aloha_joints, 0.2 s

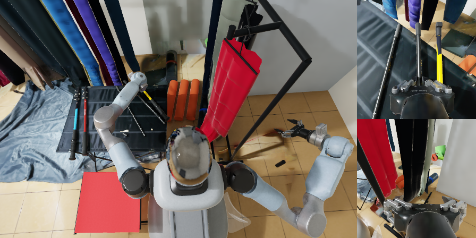R joints -112 39 107 94 32 -27 -79, 306 -568 220, 70 39 -60, 49 -87 0, 104. L joints 152 61 -110 -54 -154 21 -67, 709 307 33, 29 23 -93, 60 -80 -1, 16. Camera -133 29 1232, 46 -1 -89, -7 -100 -2
[2.653, 1.060, -1.928, -0.936, -2.681, 0.362, -1.167, 0.15, -1.956, 0.688, 1.871, 1.633, 0.551, -0.478, -1.373, 1.00]

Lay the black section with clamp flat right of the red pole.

[2.634, 1.040, -1.999, -0.967, -2.670, 0.383, -1.232, 0.00, -1.956, 0.688, 1.871, 1.633, 0.551, -0.478, -1.373, 1.00]
